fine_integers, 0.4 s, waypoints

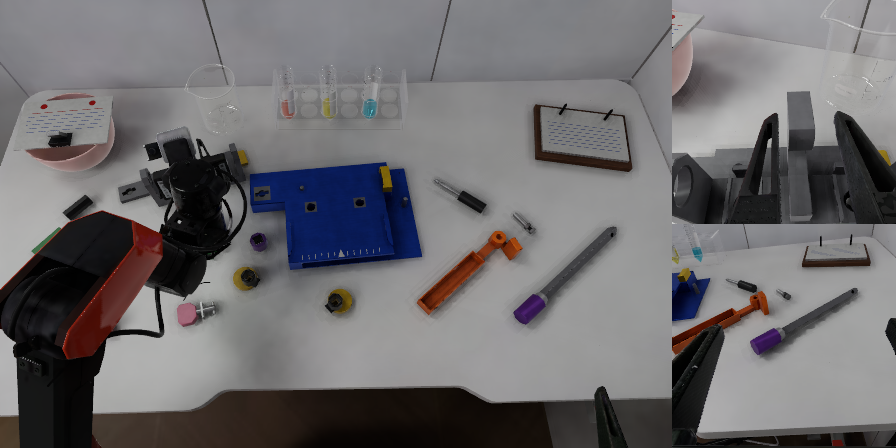R 129 -330 146, 100 -1 -5, -1 -100 -4, 94. L 516 245 89, 93 31 -17, 32 -95 1, 31. Camera 68 17 696, 46 -1 -89, -1 -100 0
12909,-32975,14626,-22607,645,-21486,9447,51571,24546,8860,-22276,-3735,-18812,3060

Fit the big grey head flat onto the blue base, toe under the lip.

12909,-32975,14626,-22607,645,-21486,9447,51964,25027,8368,-22251,-3715,-18645,264
